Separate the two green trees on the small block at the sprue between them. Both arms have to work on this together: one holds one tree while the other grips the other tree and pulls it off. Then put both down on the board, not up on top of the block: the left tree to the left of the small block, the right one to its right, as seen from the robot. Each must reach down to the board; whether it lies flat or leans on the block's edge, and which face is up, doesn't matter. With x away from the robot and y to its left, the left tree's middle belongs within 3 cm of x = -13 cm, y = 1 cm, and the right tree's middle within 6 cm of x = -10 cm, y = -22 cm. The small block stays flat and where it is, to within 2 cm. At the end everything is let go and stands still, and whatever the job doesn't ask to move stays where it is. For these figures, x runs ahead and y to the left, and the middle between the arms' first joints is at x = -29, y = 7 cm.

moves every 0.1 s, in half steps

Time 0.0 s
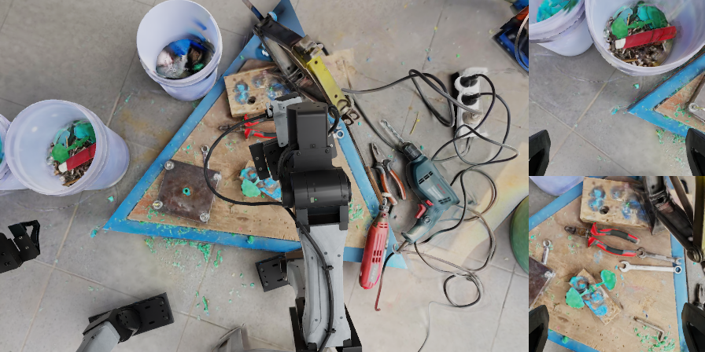C586 R514672279485589542594500535098 L382670230485589543594500534098

R498520499494510501500 L526510505500506500500
R497538498487520501500 L553522510503514499500
R495554497483530504500 L578530512503518499500
R491556499482534505500 L583524511507518500500
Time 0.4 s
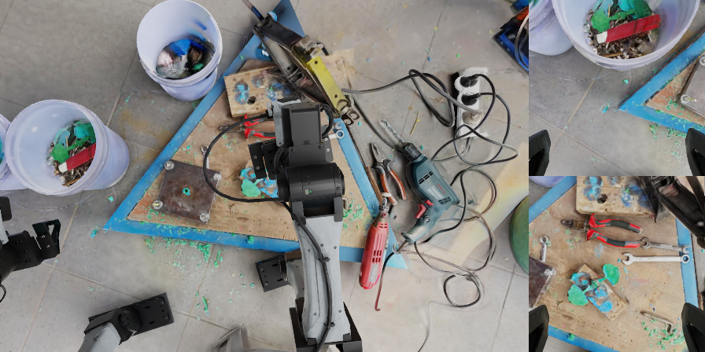C586 R513678277487592536596503527098 L391675232490590543597499525098

R493552503485534505500 L571516512509514501500
R495552504485536505494 L567518515509512501500
R495554504483538504494 L570522517509512501500
R493552503483536504500 L567522517510512499500
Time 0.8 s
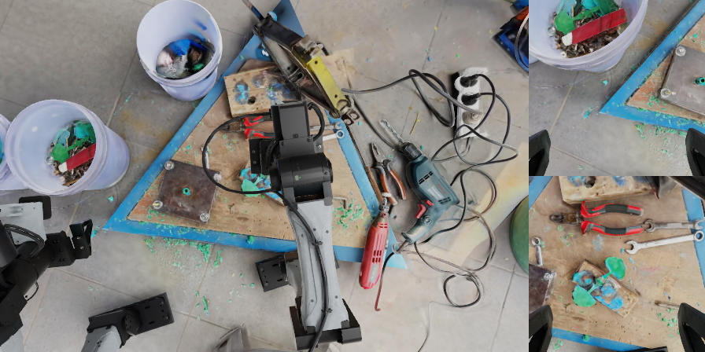C586 R513687276491595529599506510093 L405680234495589545599499513098

R493554503483536504500 L567520517510512499500
R492556502483538504500 L566518519510512499500
R493554500483536504500 L566520519510512499500
R493554500483536504500 L569522519510512499494
